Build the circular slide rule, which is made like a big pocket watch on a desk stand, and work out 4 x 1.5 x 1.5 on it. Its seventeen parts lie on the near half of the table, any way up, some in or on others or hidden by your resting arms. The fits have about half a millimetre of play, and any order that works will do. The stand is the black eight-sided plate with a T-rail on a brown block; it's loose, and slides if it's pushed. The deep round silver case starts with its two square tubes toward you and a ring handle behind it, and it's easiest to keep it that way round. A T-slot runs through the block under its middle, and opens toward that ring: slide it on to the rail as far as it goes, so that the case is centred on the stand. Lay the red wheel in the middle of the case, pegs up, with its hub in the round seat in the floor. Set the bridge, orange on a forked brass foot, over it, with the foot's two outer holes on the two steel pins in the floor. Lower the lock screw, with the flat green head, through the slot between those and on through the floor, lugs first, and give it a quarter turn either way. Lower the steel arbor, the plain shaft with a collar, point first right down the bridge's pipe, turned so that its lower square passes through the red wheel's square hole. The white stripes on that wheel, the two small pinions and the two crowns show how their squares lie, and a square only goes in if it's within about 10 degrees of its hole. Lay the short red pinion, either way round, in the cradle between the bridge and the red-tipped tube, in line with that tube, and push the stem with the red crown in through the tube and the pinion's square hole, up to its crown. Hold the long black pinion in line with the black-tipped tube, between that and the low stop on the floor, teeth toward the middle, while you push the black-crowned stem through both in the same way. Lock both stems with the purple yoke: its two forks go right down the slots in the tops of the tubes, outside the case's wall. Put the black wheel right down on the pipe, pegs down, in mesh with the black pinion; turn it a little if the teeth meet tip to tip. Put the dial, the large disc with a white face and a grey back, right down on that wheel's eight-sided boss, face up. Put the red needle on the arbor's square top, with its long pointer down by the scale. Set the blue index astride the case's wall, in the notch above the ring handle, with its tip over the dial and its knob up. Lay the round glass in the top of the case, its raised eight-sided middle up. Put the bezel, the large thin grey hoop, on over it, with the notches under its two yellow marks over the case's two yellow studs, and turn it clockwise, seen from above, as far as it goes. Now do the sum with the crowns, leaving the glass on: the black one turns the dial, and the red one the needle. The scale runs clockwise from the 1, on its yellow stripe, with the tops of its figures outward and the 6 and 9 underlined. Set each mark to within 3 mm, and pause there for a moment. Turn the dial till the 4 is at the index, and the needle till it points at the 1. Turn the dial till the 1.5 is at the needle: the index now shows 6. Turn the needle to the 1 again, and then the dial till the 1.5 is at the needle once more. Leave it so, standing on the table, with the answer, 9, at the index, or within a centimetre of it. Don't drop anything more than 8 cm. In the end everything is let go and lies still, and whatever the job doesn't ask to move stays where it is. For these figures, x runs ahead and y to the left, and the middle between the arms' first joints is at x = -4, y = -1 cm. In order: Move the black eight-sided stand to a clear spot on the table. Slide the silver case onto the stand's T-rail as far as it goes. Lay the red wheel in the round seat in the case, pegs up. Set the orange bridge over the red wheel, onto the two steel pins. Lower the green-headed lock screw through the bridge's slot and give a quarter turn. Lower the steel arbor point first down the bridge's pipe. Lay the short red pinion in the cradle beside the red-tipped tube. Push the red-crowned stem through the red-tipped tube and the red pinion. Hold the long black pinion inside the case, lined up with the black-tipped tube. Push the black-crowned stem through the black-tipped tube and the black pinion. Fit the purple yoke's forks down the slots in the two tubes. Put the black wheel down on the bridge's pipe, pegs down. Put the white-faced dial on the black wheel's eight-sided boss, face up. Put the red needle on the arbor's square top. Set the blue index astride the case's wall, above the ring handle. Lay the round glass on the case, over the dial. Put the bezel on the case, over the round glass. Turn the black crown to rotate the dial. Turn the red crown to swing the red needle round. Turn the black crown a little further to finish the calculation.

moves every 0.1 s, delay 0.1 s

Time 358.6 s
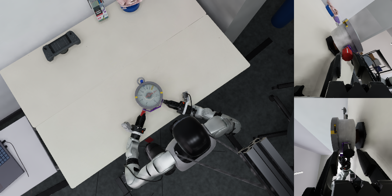C579 R521844313405501530499600496040e602826282 L492845297532501595550415484024e482817217

hold
R500500499521500494500
R500500499543500487500
R500499500558500482500
